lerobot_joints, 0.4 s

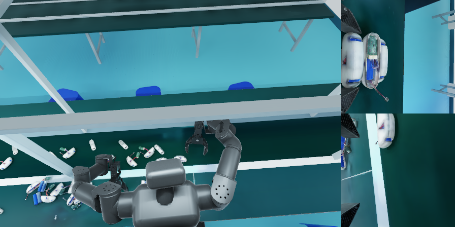R joints -89 -30 135 -55 154 68 -69, 340 -213 91, -58 11 -81, -19 -98 0, 108. L joints -46 52 -94 -66 -1 -77 -88, 88 335 4, -80 1 -60, 1 100 0, 96. Camera -124 -33 1388, 54 -2 -84, -6 -100 -2
{"right_j1.pos": -89.4, "right_j2.pos": -29.6, "right_j3.pos": 135.1, "right_j4.pos": -54.5, "right_j5.pos": 154.0, "right_j6.pos": 68.0, "right_j7.pos": -69.0, "right_grip.pos": 100, "left_j1.pos": -45.5, "left_j2.pos": 52.1, "left_j3.pos": -93.9, "left_j4.pos": -65.5, "left_j5.pos": -1.5, "left_j6.pos": -77.5, "left_j7.pos": -87.6, "left_grip.pos": 89}

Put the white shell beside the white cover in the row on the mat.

{"right_j1.pos": -89.4, "right_j2.pos": -29.6, "right_j3.pos": 135.1, "right_j4.pos": -54.5, "right_j5.pos": 154.0, "right_j6.pos": 68.0, "right_j7.pos": -69.0, "right_grip.pos": 100, "left_j1.pos": -45.1, "left_j2.pos": 52.9, "left_j3.pos": -93.3, "left_j4.pos": -66.9, "left_j5.pos": -2.7, "left_j6.pos": -76.9, "left_j7.pos": -86.9, "left_grip.pos": 100}
